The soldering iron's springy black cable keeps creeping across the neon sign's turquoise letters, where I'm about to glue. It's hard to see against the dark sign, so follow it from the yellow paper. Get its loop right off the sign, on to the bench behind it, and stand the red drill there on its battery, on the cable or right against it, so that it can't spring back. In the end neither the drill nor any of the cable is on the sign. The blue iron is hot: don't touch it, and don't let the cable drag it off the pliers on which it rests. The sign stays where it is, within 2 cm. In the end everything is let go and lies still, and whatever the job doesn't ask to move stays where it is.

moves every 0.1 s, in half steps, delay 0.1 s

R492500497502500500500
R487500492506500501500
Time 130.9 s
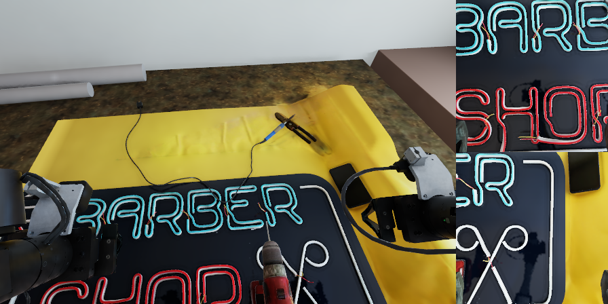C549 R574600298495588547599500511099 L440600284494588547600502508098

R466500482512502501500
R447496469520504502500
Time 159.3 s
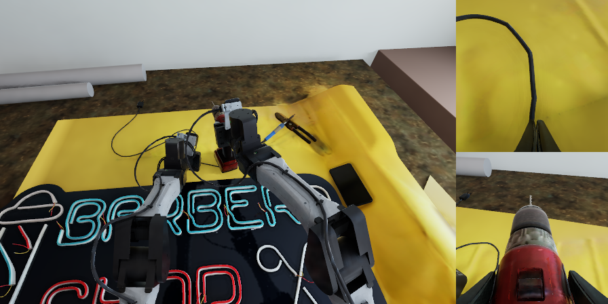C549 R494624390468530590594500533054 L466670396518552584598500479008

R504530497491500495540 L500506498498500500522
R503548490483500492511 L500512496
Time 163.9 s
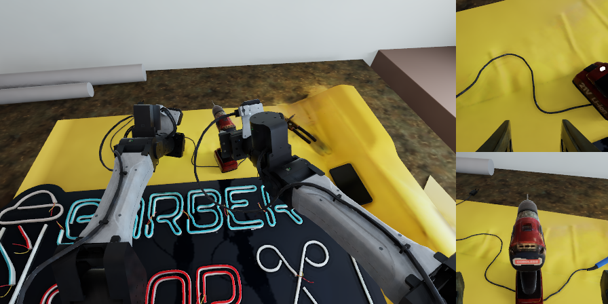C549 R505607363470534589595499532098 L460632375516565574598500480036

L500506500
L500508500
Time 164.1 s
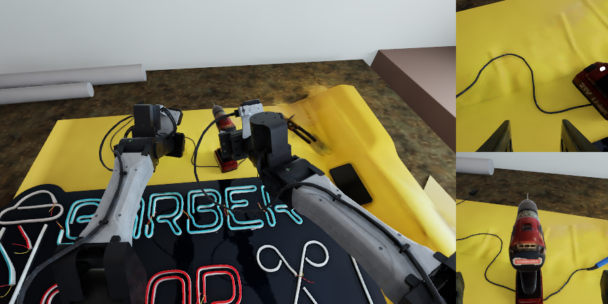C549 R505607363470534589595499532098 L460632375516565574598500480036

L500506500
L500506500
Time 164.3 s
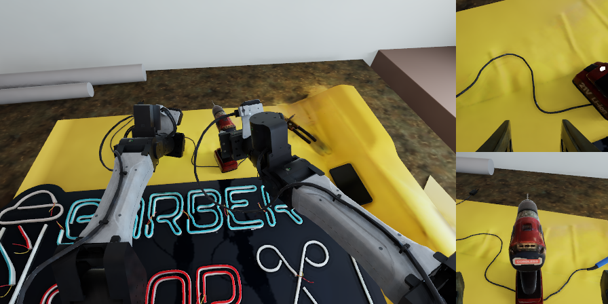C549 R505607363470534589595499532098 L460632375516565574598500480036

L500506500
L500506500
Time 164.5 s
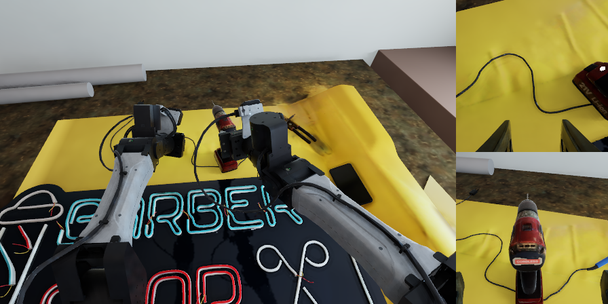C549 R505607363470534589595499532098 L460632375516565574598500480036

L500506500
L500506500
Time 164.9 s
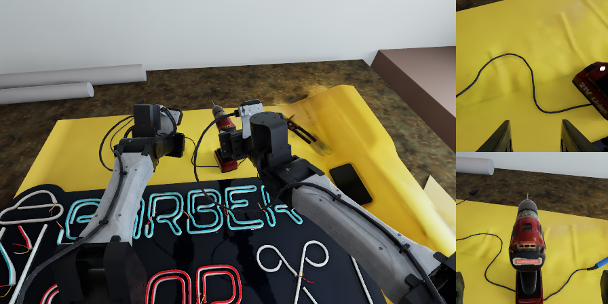C549 R505607363470534589595499532098 L460632375516565574598500480036

L500506500
L500506500
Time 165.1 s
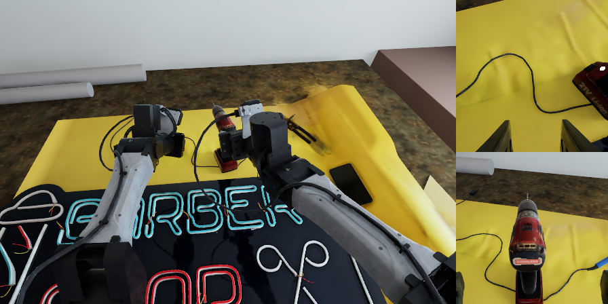C549 R505607363470534589595499532098 L460632375516565574598500480036

L500506500
L500506500
L500506500
L500504500
L500504500
L500504500
L500504500
done
